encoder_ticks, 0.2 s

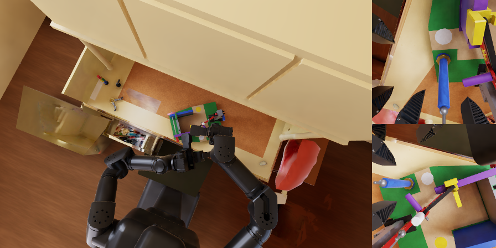R joints -97 -23 97 -88 -9 48 83, 520 -67 133, 0 0 -100, 96 27 0, 59. L joints -39 25 -57 -119 129 -9 73, 423 -90 89, 36 -54 -76, 37 -66 65, 70. Camera 413 46 1126, 11 4 -99, 38 -93 0
944,1784,3148,1044,1951,2597,2988,59,1605,2335,1396,698,3516,1947,2875,70

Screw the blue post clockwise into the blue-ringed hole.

936,1765,3158,1043,1969,2480,2992,60,1605,2335,1396,698,3516,1947,2875,70
